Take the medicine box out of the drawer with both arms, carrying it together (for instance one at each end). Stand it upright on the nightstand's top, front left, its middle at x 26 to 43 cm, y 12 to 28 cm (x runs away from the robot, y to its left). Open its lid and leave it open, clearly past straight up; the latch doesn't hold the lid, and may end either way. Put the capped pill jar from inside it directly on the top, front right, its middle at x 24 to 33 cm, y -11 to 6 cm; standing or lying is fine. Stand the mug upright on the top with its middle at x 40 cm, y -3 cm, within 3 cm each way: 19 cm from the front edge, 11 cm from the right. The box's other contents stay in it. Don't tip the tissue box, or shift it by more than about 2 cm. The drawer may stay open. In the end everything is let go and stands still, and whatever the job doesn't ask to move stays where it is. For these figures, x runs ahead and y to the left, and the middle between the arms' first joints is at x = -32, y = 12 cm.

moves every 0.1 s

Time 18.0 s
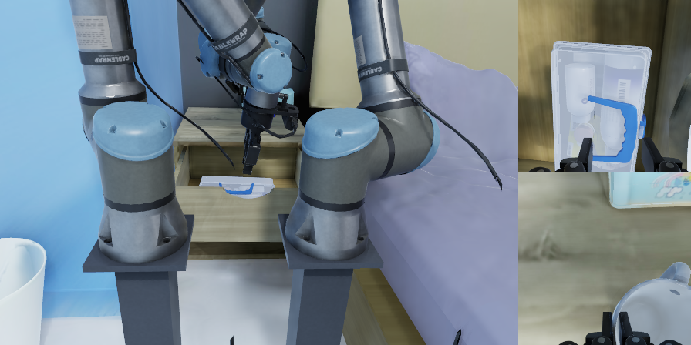C524 R486572562496589546600501508009 L493595466485598512508514401046

R514501509
R515501508
R514501508
R514501508
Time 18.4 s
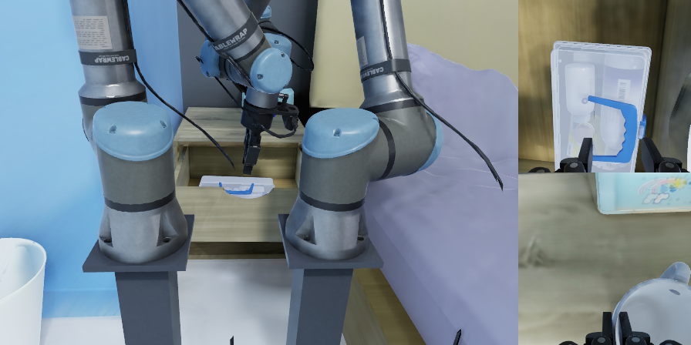C524 R492572565496589546600501508009 L493595466485598512508514401046

R514501509
R514501508
R514501508
R514502508
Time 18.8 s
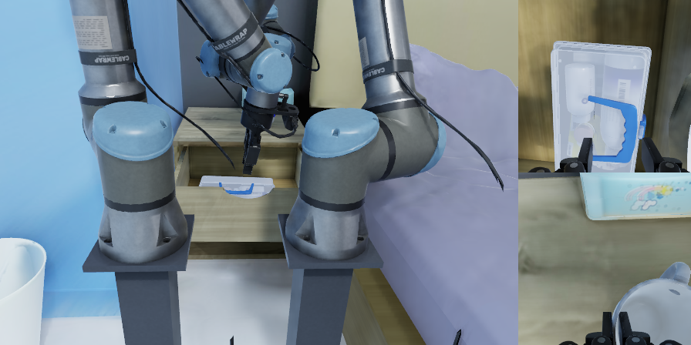C524 R496572568496589546600501508009 L493595466485598512508514401046

R515502508
R515502508
R515502508
R515501508
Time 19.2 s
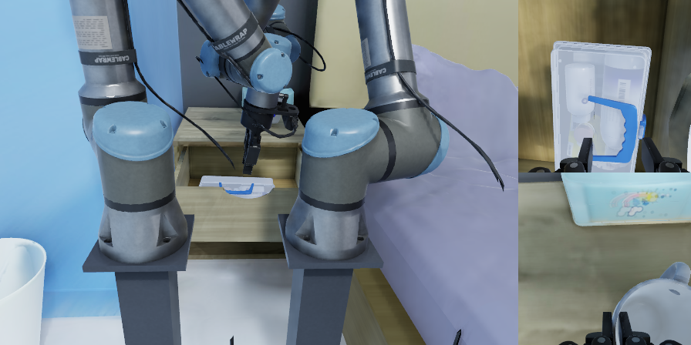C524 R502572571496589546600501508009 L493595466485598512508514401046

R514501508
R513503507
R512505507
R509509505
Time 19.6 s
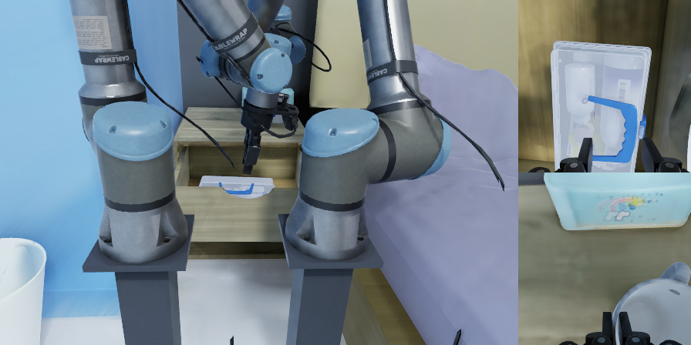C524 R507573574496589546600501508009 L493595466485598512508514401046

R505511503
R502511501
R501510500
R501507500500500499528
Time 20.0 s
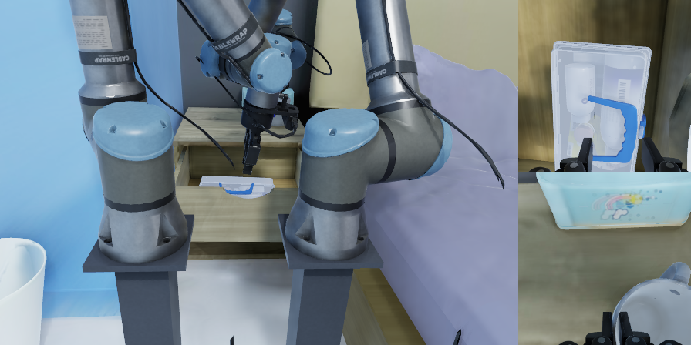C524 R507575575496588546600501508009 L493595466485598512508514401046

R501505499500500499528
R501504498500500499528
R500503498500499500515
R500497498
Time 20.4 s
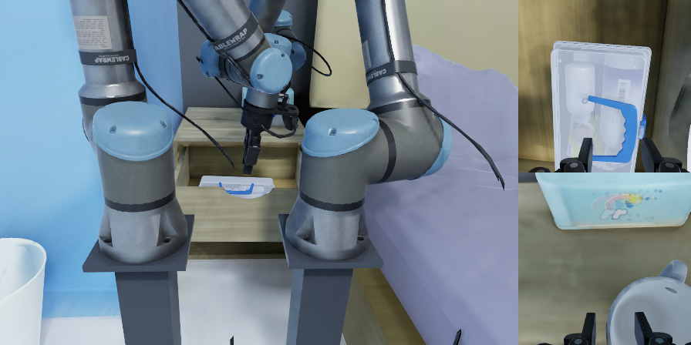C524 R507576575496588547600500508036 L493595466485598512508514401046

R501491497
R501485496
R501483496
R500483496
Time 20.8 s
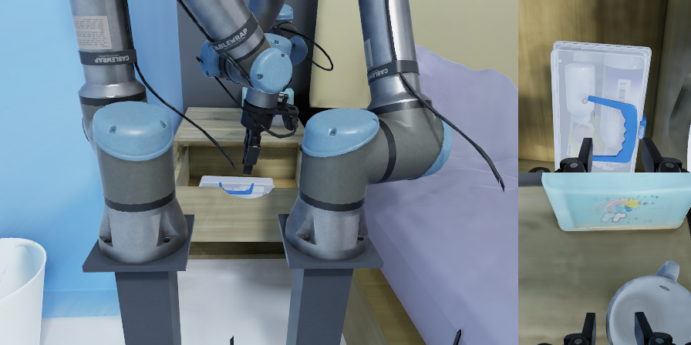C524 R508571573496588547600500508036 L493595466485598512508514401046

R500484496
R500484497
R500485497
R500486496
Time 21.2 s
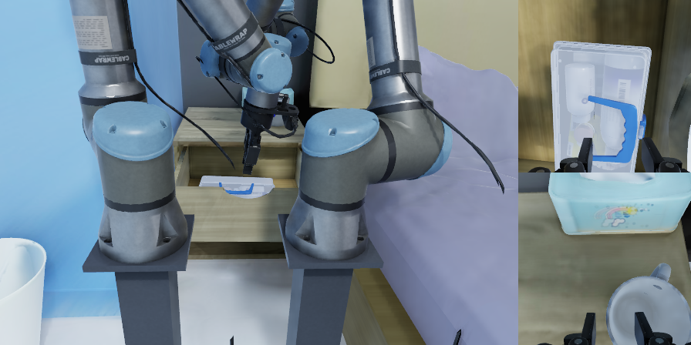C524 R508565572496588547600500508036 L493595466485598512508514401046

R500492497
R500497498
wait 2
L496501502
L486505507498501497500
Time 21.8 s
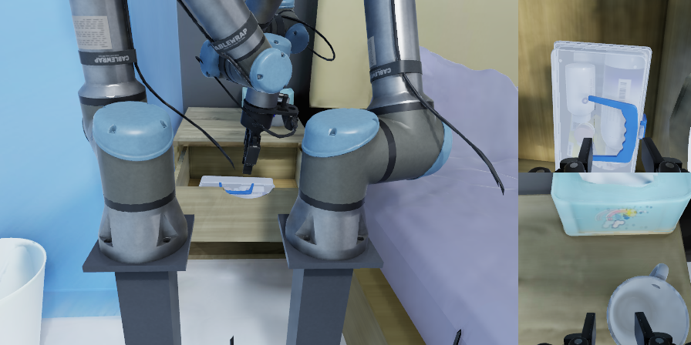C524 R508564572496588547600500508036 L492595467486598512508513401046

L471510512497501495500
L456515516495502493500
L447516516496503492500
L442515514498504490500
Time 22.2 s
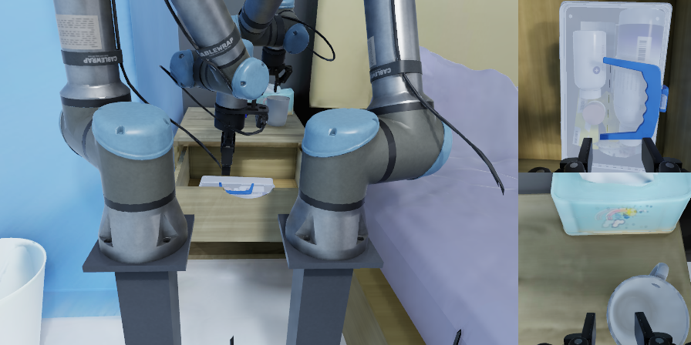C524 R508564572496588547600500508036 L477599472496600508505508400046

L442512509500504490500
L447510505501504491500
L458507502502503494500
L473505500502502496500
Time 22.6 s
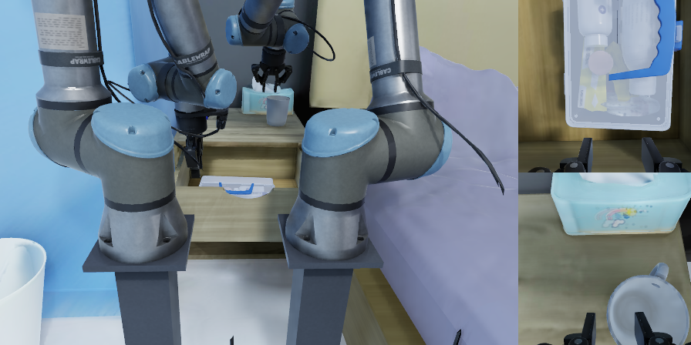C524 R508564572496588547600500508036 L460603474506599510502509400046

L488502500
L496501499
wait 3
R500501498499499500500
R499504492498496499500
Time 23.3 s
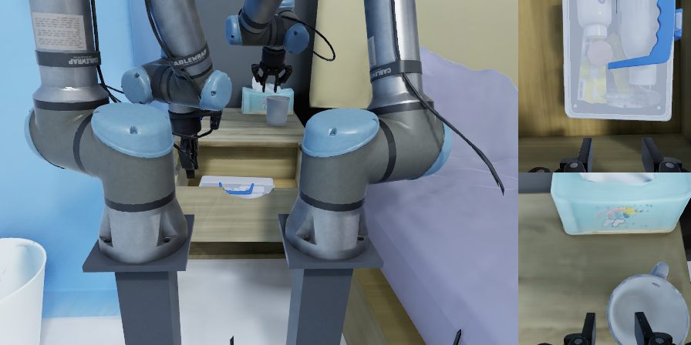C524 R508564571496589546600500509036 L457603473508599511501510401046

R498510482497491497500
R498515471497487495500
R497520462496482494500
R496523454495478493500
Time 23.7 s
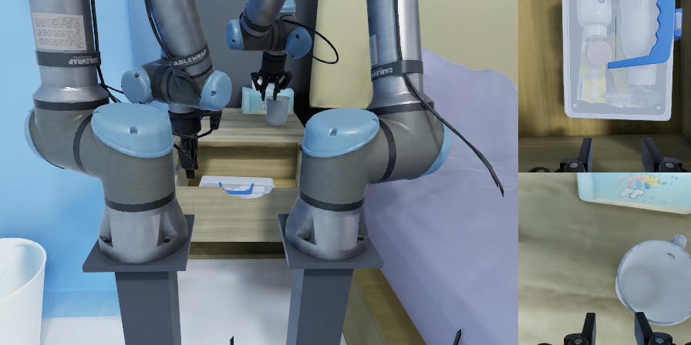C524 R507570560494591541596495527036 L457603473508599510501510401046

R497526447494475492500
R498528440494472492500
R500529435494470493500
R501530430494468493500
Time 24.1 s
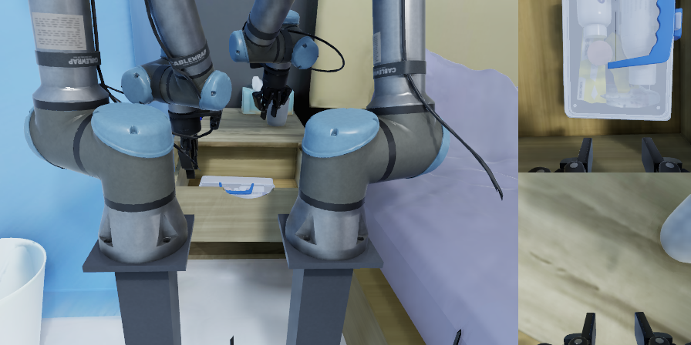C524 R508581537490595531579489560036 L457603473508599510501510401046

R503530427494468494500
R504529425494468494500
R506528426494468496500
R508526427494469496500
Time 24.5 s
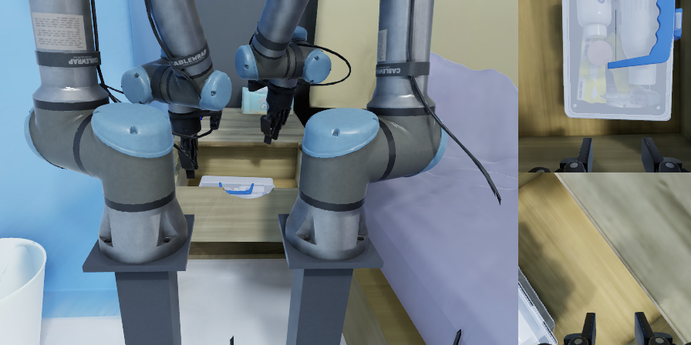C524 R510592510487597518548490587036 L457603473508599510501510401046

R510525430495470498500
R510522434495472498500
R510519440496475499500
R509516448496479499500
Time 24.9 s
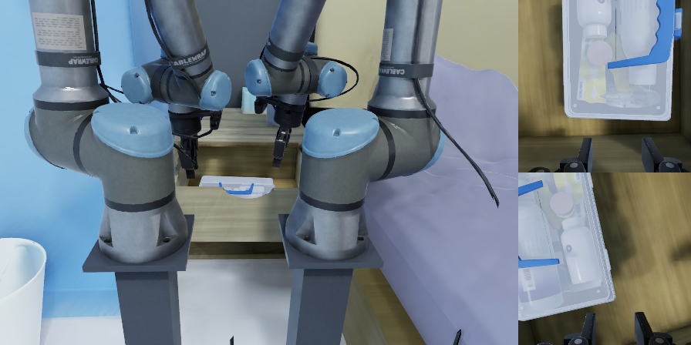C524 R515600486485599507515495599036 L457603473508599510501510401046

R508513458497483500500
R506509469498487500500
R504505481499492500500
R502502492499496500500
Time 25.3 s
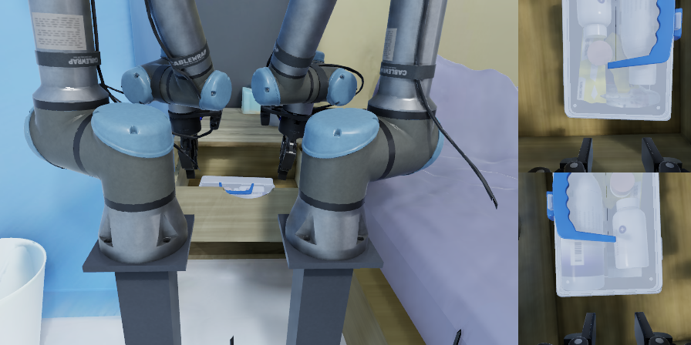C524 R517603475485599502500498600036 L457603473508599510501510401046

hold
hold
hold
hold
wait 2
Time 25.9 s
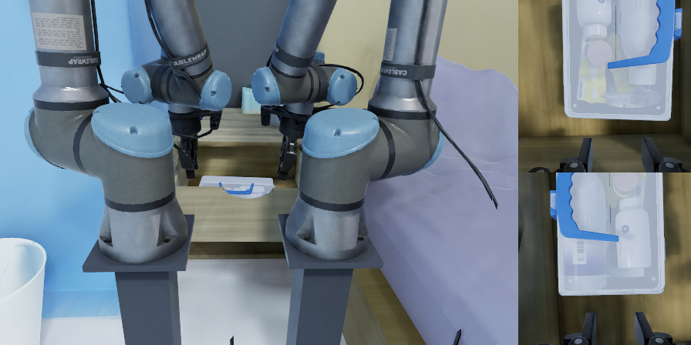C524 R517603475485599502499498600036 L457603473508599510501510401046

R499506500500500500464 L500506500500500500460
R498512500500500500464 L501512500500500500460
R498516500500500500466 L501517500500500500460
R499516499500500500483 L501517500500500500473
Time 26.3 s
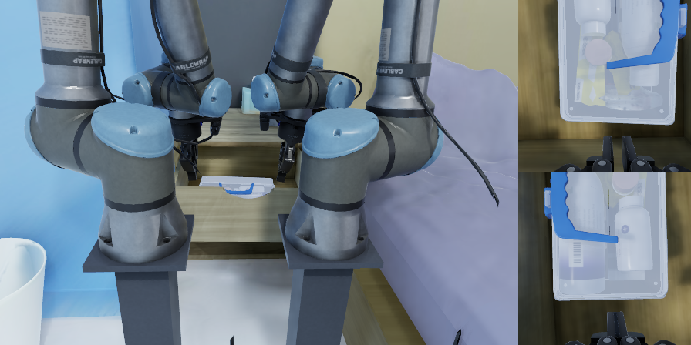C524 R516607476484599502499498600001 L457607473508599511502511401008

R499516499 L500517500500500500489
R499517498 L501517499
R498517499 L501517499
R499517498 L501516499
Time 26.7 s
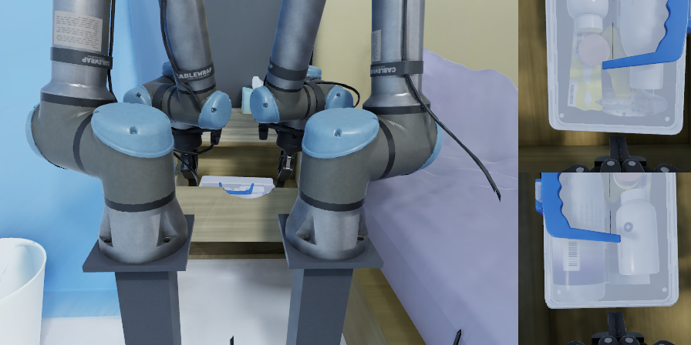C524 R516613476484599502499498600000 L457613473508599511502511401000

R499516499 L500516500
R500516498 L500516500
R500516499 L500517500
R499513499 L501513500
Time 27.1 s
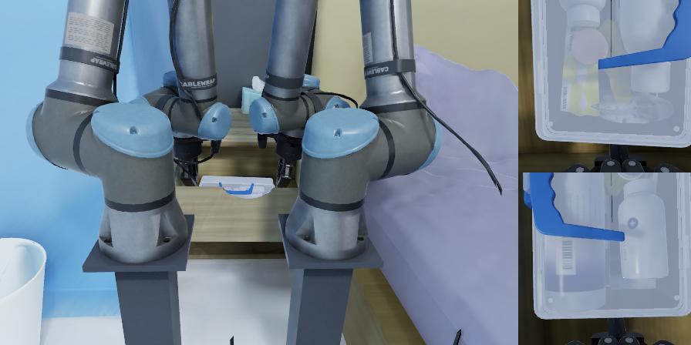C524 R516618475484599502499498600000 L457618473508599511502511401000

R498510499 L502510500
R497505499 L504505500
R497503499 L504503500
R498498499 L504498500
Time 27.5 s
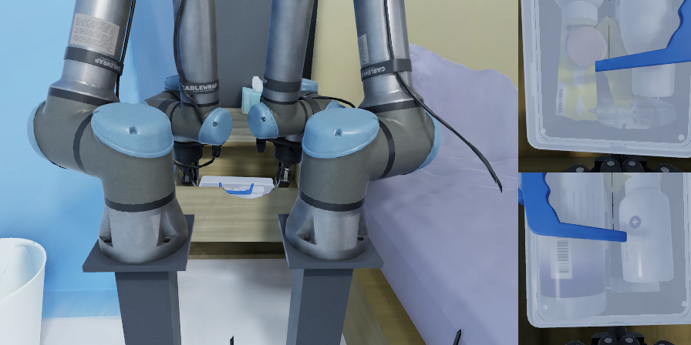C524 R515621475485599502499498600000 L457621473507599511502510401000

R497495499 L504496500
R498489500 L504490501
R497485501 L504486501
R498482501 L504482502
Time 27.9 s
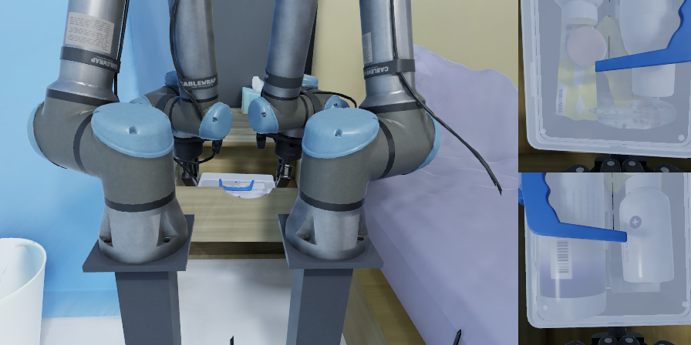C524 R515618475485599501499498600000 L458618473507599510502510401000

R498482502 L504482503
R498482502 L504482503
R497482502 L504483503
R497482502 L504483502
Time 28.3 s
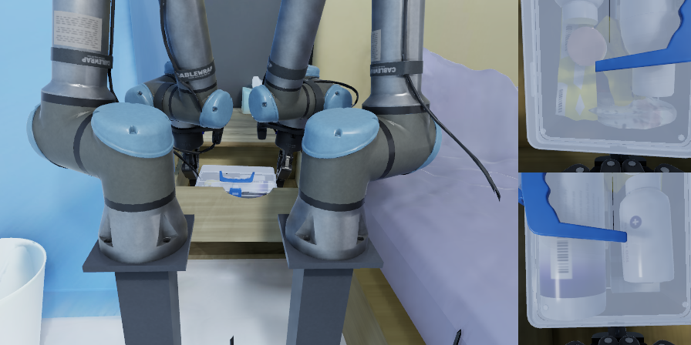C524 R516611475485599501499499600000 L458611473507599510502510401000

R497483502 L504483503
R498482502 L504482503
R498482502 L504482503
R497481503 L504482503
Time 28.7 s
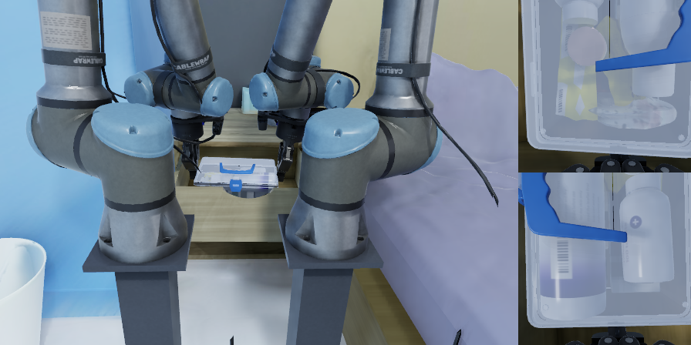C524 R516605475485599501499498600000 L458605473507599510502510401000

R497483502 L504484503
R497489502 L504489503
R497494502 L504495502
R497498502 L503498502
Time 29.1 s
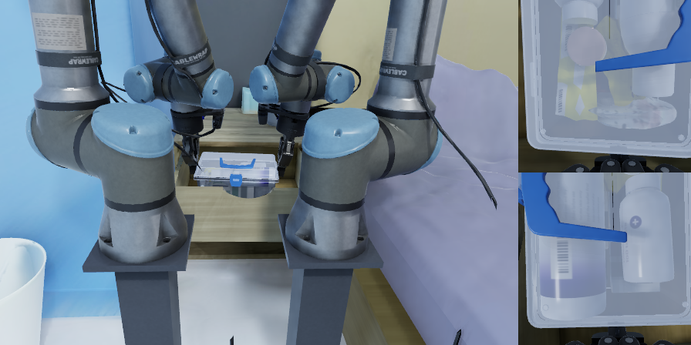C524 R516602475485599501499498600000 L458602473507599510502510401000

R497498502 L503498502
R497498501 L503498502
R497498501 L503499502
R497498501 L503499502
R497499501 L504499502
R497499501 L504499502
R497499501 L504499502
R497498501 L504499502
R497498501 L504498502
R497498501 L504498502
R497492501 L504493502
R497486502 L504487502
R498482502 L504482503
R498482503 L504482503
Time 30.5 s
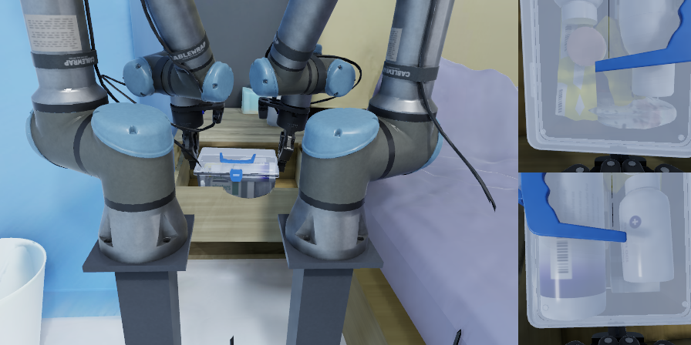C524 R516598476485599501499498600000 L458598474507599510502510401000

R498482502 L504482503
R497482502 L504482502
R497482502 L504482502
R498482504 L505483504
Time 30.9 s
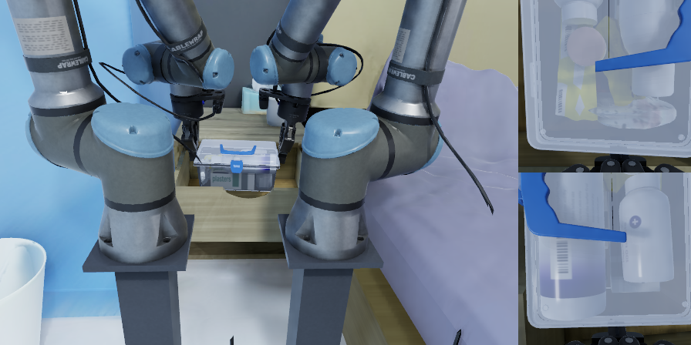C524 R516592476485599501499499600000 L458592474507599510502510401000

R498482505500499501500 L506483505500499499500
R499483506 L506484505
R499484507500498501500 L506484505501499499500
R499485509 L506484507501499499500
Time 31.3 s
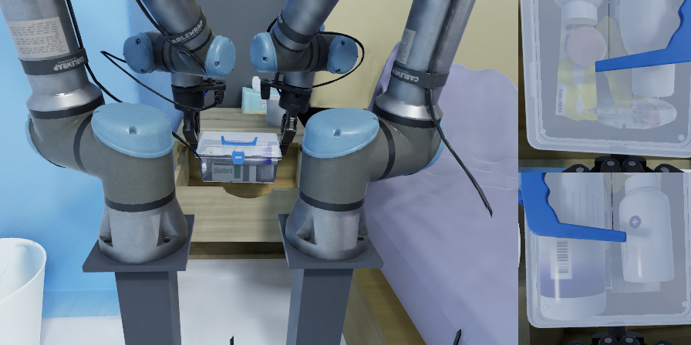C524 R517587478486599501498499600000 L459587475507599510503510401000

R499485510500498501500 L506484507
R499484510 L506484508500498500500
R499484510501498502500 L506485507
R499484509501498502500 L506485507501498499500
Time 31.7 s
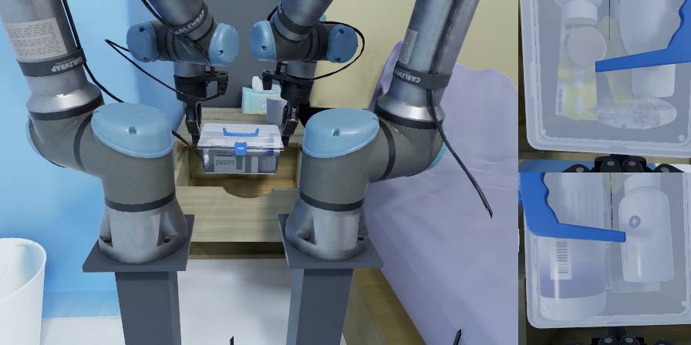C524 R517582481485599500496499600000 L460582477506599510505510401000

R498486510500497501500 L506486508
R498487512 L506487509501498499500
R498488513500497501500 L506488509
R498490513501497501500 L505490509500497499500
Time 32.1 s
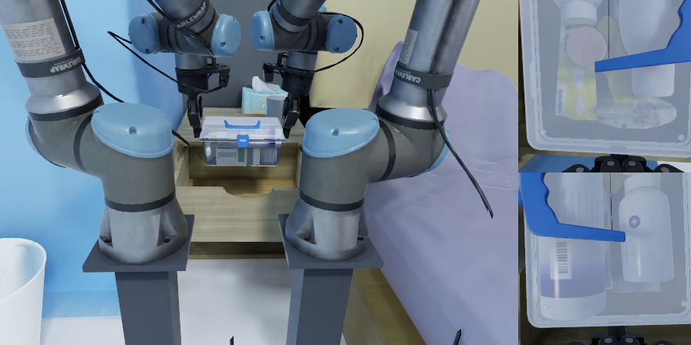C524 R518578486485599500493499600000 L460578480506599511508510401000

R497492514500497501500 L504491510
R496493515500497501500 L504492511501497499500
R496494516500497501500 L504494511501497499500
R495496515500497501500 L503496511501497499500
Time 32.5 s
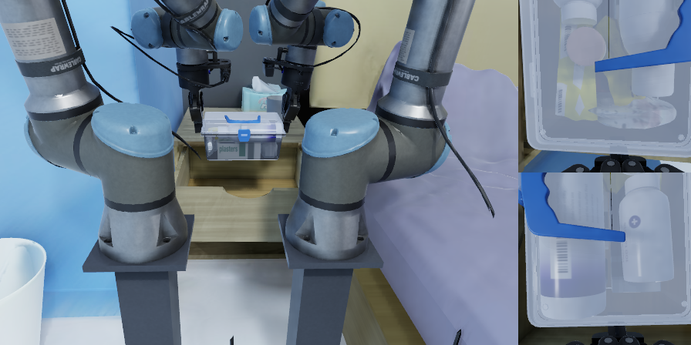C524 R518576491485599499489499599000 L460576483505599512512511401000

R495497516500497501500 L503497512500497499500
R495497516500497501500 L503497512
R495498516500497501500 L503497512500497499500
R494499516500497501500 L503498512501497499500
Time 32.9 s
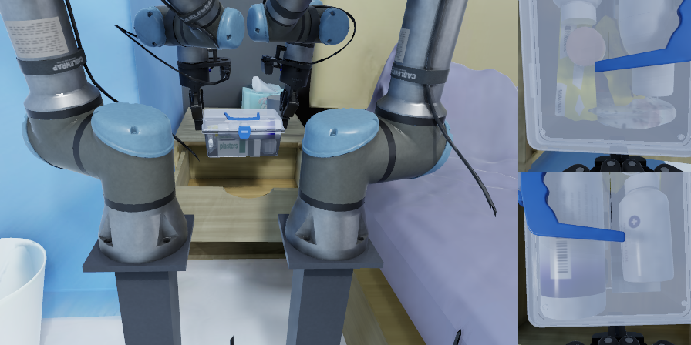C524 R517575497485599499486499599000 L460576487505599512515511402000

R495499516500496501500 L503498512501497499500
R494498516500496501500 L503498513501497499500
R494498516500496501500 L503498513500497499500
R494499516500497501500 L503499512501497499500
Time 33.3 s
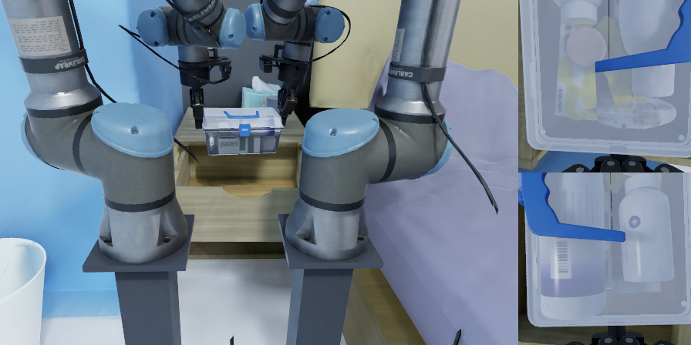C524 R516575503485599498481499598000 L460576490505599512520511403000

R494499516500497501500 L503498512501497499500
R494499516499497501500 L503498512
R494499515499497501500 L502498513500497499500
R494499515500497502500 L502499513500497500500
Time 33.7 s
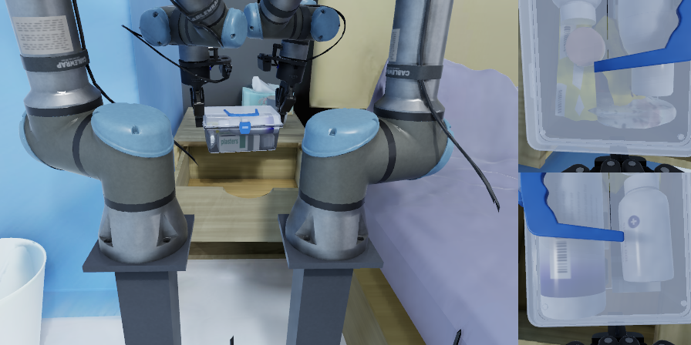C524 R515575509485599497478500598000 L459576494504599512523511403000

R494499515500497501500 L503498513501497499500
R494499516500496501500 L503498512501497500500
R494500516500496501500 L503498513501497499500
R494500516500497501500 L503498513501497499500
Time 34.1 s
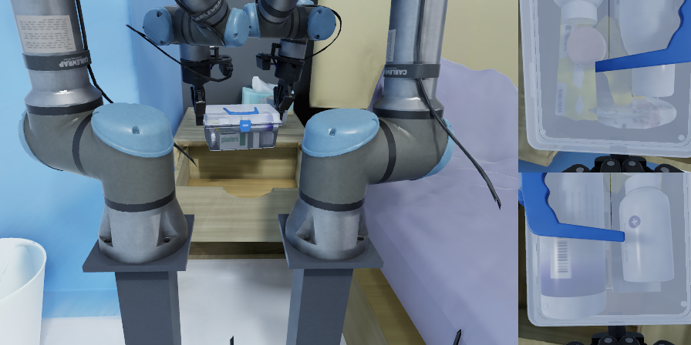C524 R514575514485599497474499596000 L459576498503599513527511404000

R493499516500497501500 L502499513501498499500
R494499515499497501500 L503498512501497499500
R494499515500497501500 L503498513
R493500515500497501500 L502498513501497499500
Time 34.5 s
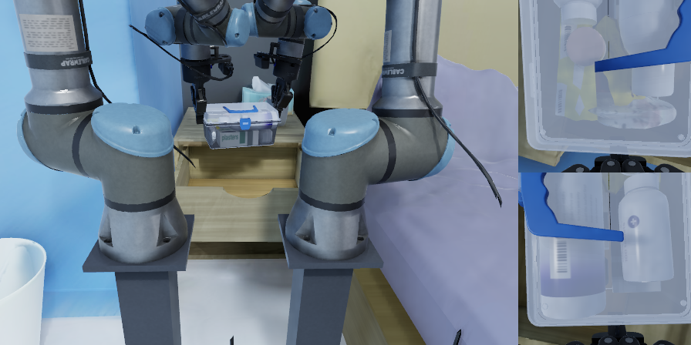C524 R513575520485599496471500596000 L458576501503599513530512405000

R492499515500497501500 L501499513500498499500
R492500515499496501500 L501499513501497499500
R493499515499497501500 L502498513501497499500
R493500515500497501500 L502499513501497499500
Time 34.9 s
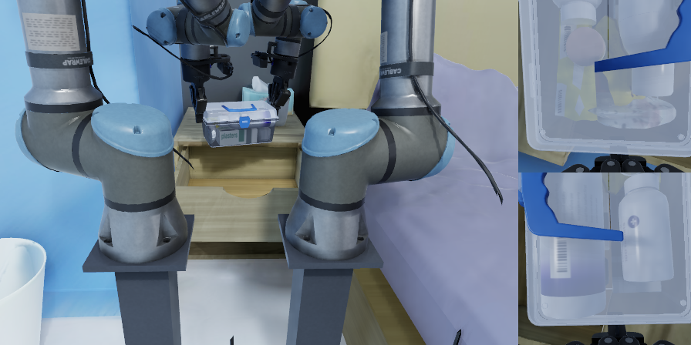C524 R511575526485599495467500594000 L457576505503599514534512407000

R493499515500497501500 L502498514501497500500
R492500515500497501500 L501499513
R492500515499497500500 L501498513500498500500
R492500514500497500500 L501499513500498499500
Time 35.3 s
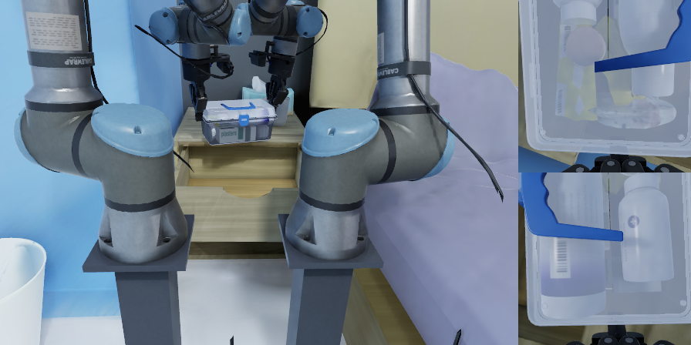C524 R509575532485599494464500593000 L456576509501599514537512408000

R492500514500497501500 L501499513500497499500
R491500514500497501500 L501499512501497499500
R491500515499497501500 L500498513501497499500
R491500515499497501500 L500499513
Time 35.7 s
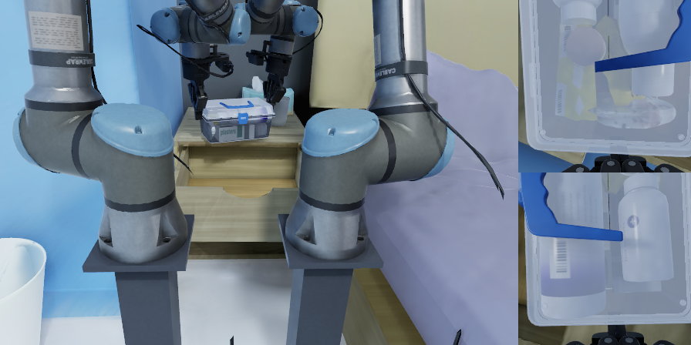C524 R507575537485599494460500592000 L455576513501599514540512409000

R491500515500497501500 L500499514501498499500
R492500514500497501500 L501499513501498499500
R492499513500497500500 L501499513501497499500
R491500514499497500500 L500499513501497500500
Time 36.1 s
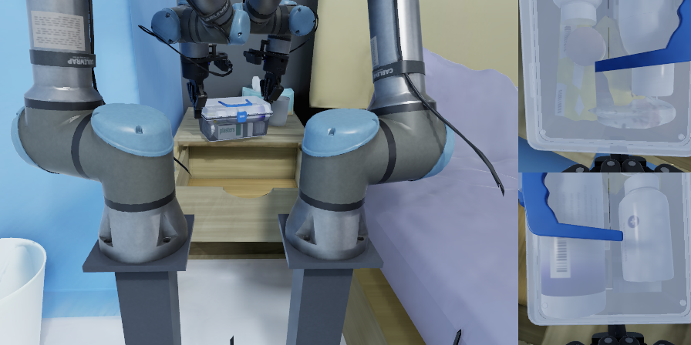C524 R505575542485599493458500591000 L454576516501599514543512410000

R491500514500497500500 L500499513
R490500514500497501500 L500499513501497500500
R491500514500497501500 L500499513
R491500515499497501500 L500499513500497499500
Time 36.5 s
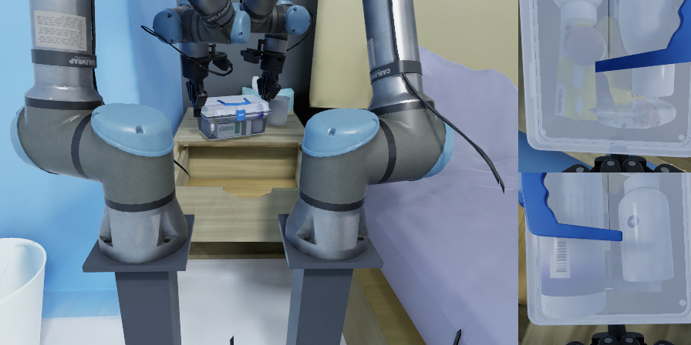C524 R503575548486599493455500589000 L453576520500599515546513412000

R491500514499497501500 L500499513500498499500
R491500513499497500500 L500499512500497499500
R491500513500497500500 L500499512
R491501514500497500500 L500499513501497500500
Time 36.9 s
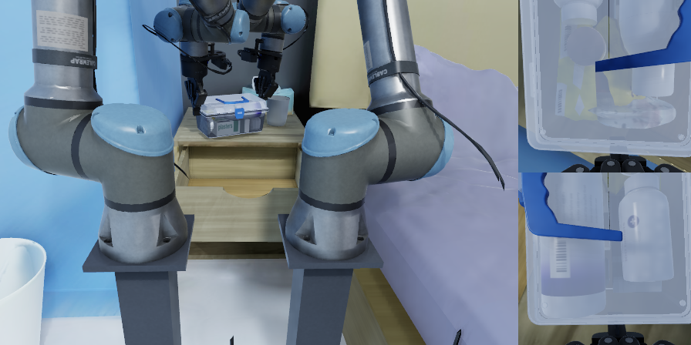C524 R501575553486599492452501588000 L452576524500599514549512414000

R491501514500497501500 L500500513
R491501514499497501500 L500500513501497500500
R491500514499497501500 L500499514
R491500514499497500500 L500499514501497499500
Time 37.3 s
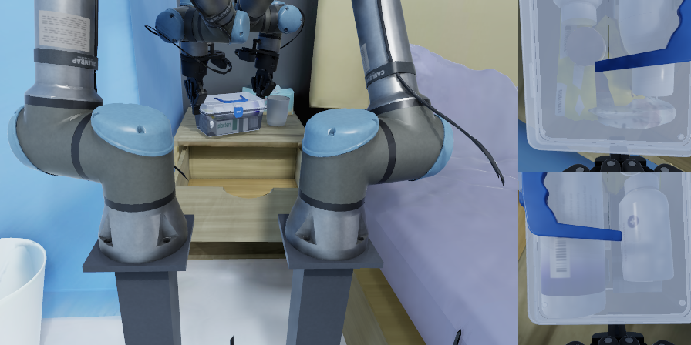C524 R499576560486599491448501586000 L451576528499599515552513416000

R492502510 L501501511
R493504506 L501503507
R496507501 L503505505
R496508500 L503507504
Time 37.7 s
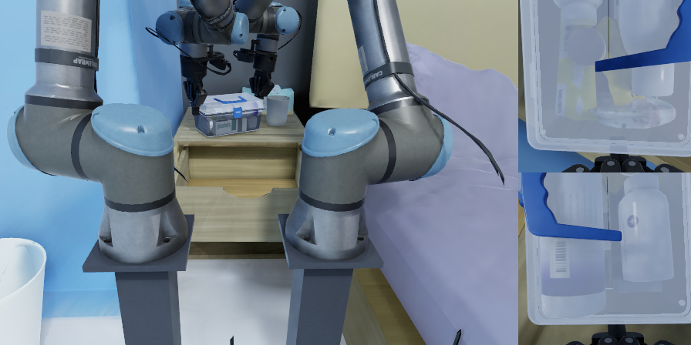C524 R498577562487599491447501585000 L450578530499599515553513416000

R497509499 L503508503
R497509498 L503508502
R499506500 L501504501
R501504501 L498502499
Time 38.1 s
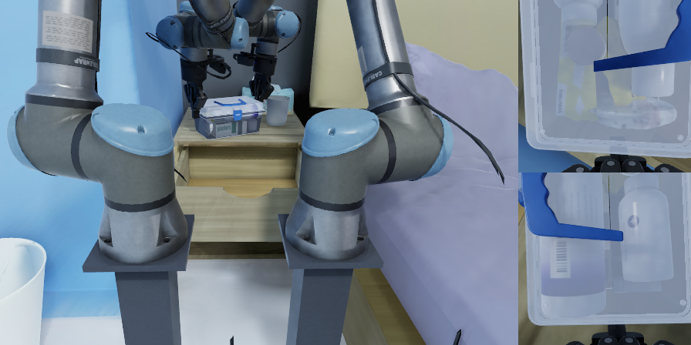C524 R498579562487599491447501585000 L450580530499599515553513416000

R503501502 L497500498
R504499502 L496498498
R503492501 L498492499
R501488500 L499487499
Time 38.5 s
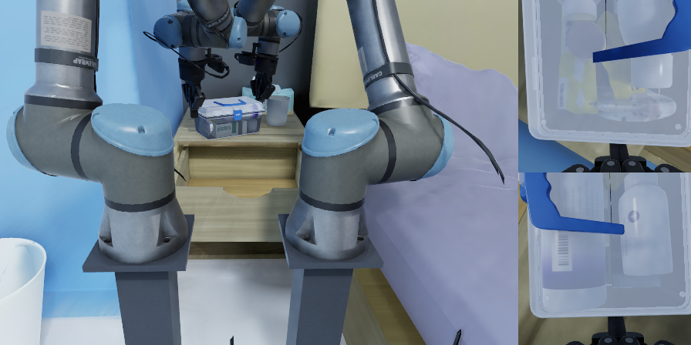C524 R499578563486599490447501585000 L449579529499599515553513416000

R501483500 L500483500
R501482501 L500482501
R501481501 L499482501
R500481501 L499483501
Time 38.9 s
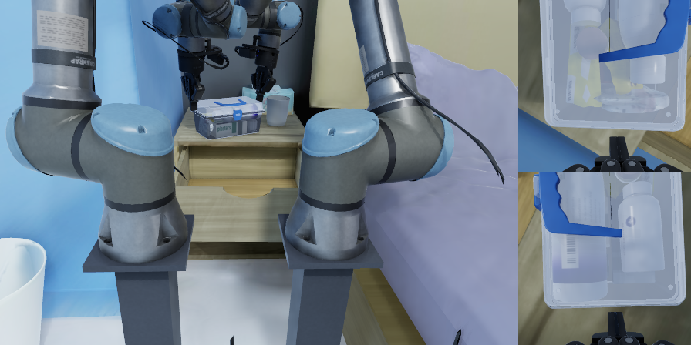C524 R499573563486599490447501585000 L449573529499599515553513416000

R500481501 L500483501
R501482501 L500483501
R501487501 L500487501
R501492500 L500492501
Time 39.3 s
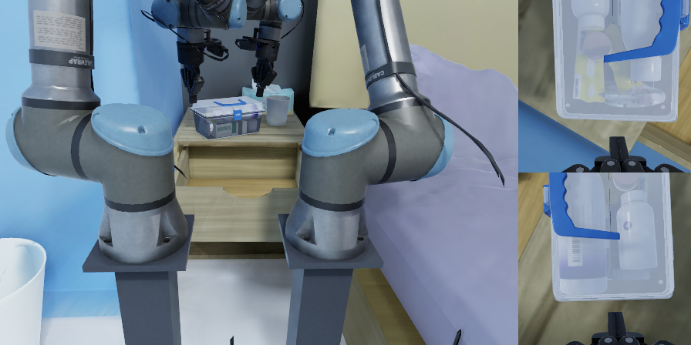C524 R499568563486599490447501585000 L449568529499599515553513416000

R500496500 L500497501
R500497500
hold
hold
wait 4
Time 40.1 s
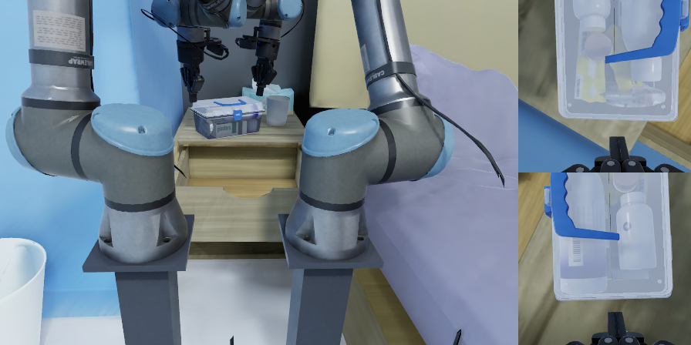C524 R499567563486599490447501585000 L449567529500599515553513416000

hold
hold
R497499495500499504514 L504499498504494498500
R494498490499499507506 L508497497509489496500
R492498486498499509512 L511497495512485495500
